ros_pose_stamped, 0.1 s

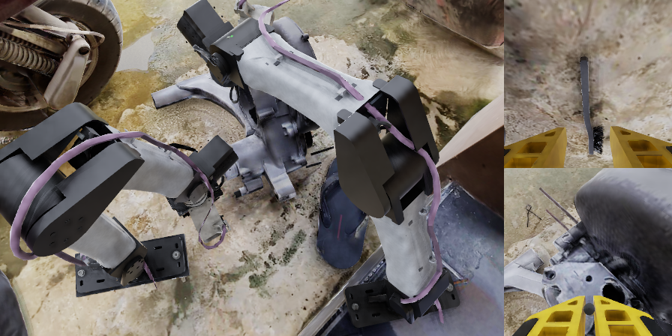R 406 59 285, 64 -17 -75, -18 -98 7, 5. L 160 164 107, 12 9 -99, -61 79 -1, 30. Camera -35 12 899, 33 5 -94, 11 -99 -1
right_pose: {position: {x: 0.4065, y: 0.0595, z: 0.2851}, orientation: {x: 0.933, y: -0.074, z: 0.348, w: 0.063}}
right_gripper: {position: 0.0053}
left_pose: {position: {x: 0.1603, y: 0.1640, z: 0.1073}, orientation: {x: -0.323, y: 0.944, z: 0.021, w: 0.072}}
left_gripper: {position: 0.0300}

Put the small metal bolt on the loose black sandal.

right_pose: {position: {x: 0.3652, y: 0.0426, z: 0.2992}, orientation: {x: 0.949, y: -0.076, z: 0.302, w: 0.040}}
right_gripper: {position: 0.0000}
left_pose: {position: {x: 0.1603, y: 0.1642, z: 0.1071}, orientation: {x: -0.323, y: 0.943, z: 0.021, w: 0.072}}
left_gripper: {position: 0.0308}
